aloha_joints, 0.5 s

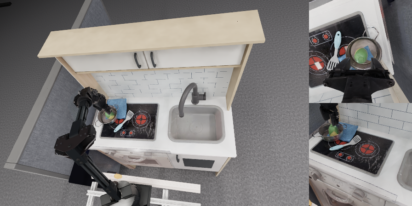R joints 26 23 0 1 66 43, 336 169 88, 1 -1 -100, 30 95 0, 46. Camera 6 -251 764, 47 23 -85, 13 -97 -19
[0.454, 0.393, 0.008, 0.013, 1.150, 0.757, 0.88]

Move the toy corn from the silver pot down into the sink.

[0.452, 0.406, 0.006, 0.016, 1.147, 0.762, 0.86]
